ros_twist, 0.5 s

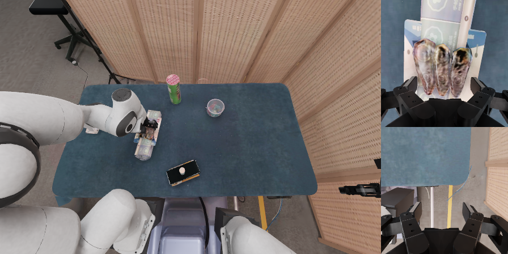R 229 -536 304, 0 0 -100, 14 -99 0, 64. L 432 300 64, 0 0 -100, -10 100 0, 85. Camera 149 0 854, 38 6 -92, 15 -99 -1

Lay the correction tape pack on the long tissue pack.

right_twist: {linear: {x: 0.000, y: 0.000, z: 0.000}, angular: {x: 0.00, y: 0.00, z: 0.00}}
right_gripper: {position: 0.063}
left_twist: {linear: {x: -0.027, y: 0.022, z: 0.118}, angular: {x: 0.00, y: -0.01, z: 0.00}}
left_gripper: {position: 0.085}
